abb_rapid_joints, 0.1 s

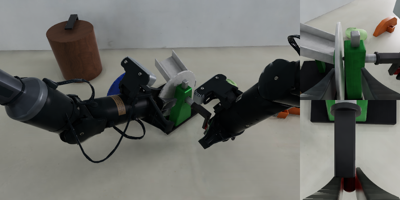R joints 21 96 -40 27 19 -44, 292 -152 49, 28 25 -93, 65 -76 -1, 13. L joints -40 112 -45 15 -42 -6, 342 -44 112, 58 -73 -37, -78 -63 1, 29. Camera 8 -15 451, 69 2 -72, 1 -100 -1
T_ROB_R: MoveAbsJ [20.9,95.5,-40.0,26.8,18.9,-44.3], vmax, fine, tool0;
T_ROB_R: g_MoveTo 13.0;
T_ROB_L: MoveAbsJ [-39.9,112.4,-44.7,14.8,-42.2,-6.2], vmax, fine, tool0;
T_ROB_L: g_MoveTo 29.1;

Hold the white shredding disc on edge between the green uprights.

T_ROB_R: MoveAbsJ [21.4,95.8,-41.2,26.9,18.5,-43.3], vmax, fine, tool0;
T_ROB_R: g_MoveTo 0.0;
T_ROB_L: MoveAbsJ [-39.8,112.5,-44.7,14.6,-42.3,-6.1], vmax, fine, tool0;
T_ROB_L: g_MoveTo 30.2;
